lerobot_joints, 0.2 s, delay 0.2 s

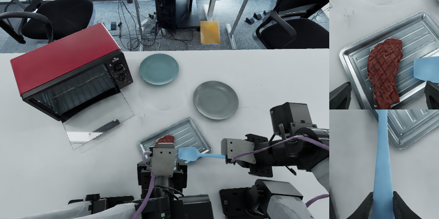R joints -9 50 29 -66 -20 -88, 119 -190 85, 10 33 -94, 98 -19 4, 16. L joints -89 75 36 -45 -44 -81, 122 33 101, 70 -6 -71, -9 -100 0, 76. Camera 53 20 591, 44 0 -90, -6 -100 -3
{"right_j1.pos": -9.2, "right_j2.pos": 49.8, "right_j3.pos": 28.6, "right_j4.pos": -65.8, "right_j5.pos": -20.0, "right_j6.pos": -88.0, "right_grip.pos": 17, "left_j1.pos": -88.9, "left_j2.pos": 75.3, "left_j3.pos": 35.9, "left_j4.pos": -44.9, "left_j5.pos": -44.2, "left_j6.pos": -81.3, "left_grip.pos": 85}

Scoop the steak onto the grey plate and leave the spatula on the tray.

{"right_j1.pos": -12.2, "right_j2.pos": 52.7, "right_j3.pos": 24.2, "right_j4.pos": -60.0, "right_j5.pos": -23.5, "right_j6.pos": -91.3, "right_grip.pos": 0, "left_j1.pos": -84.7, "left_j2.pos": 83.1, "left_j3.pos": 27.5, "left_j4.pos": -26.7, "left_j5.pos": -36.4, "left_j6.pos": -76.3, "left_grip.pos": 85}
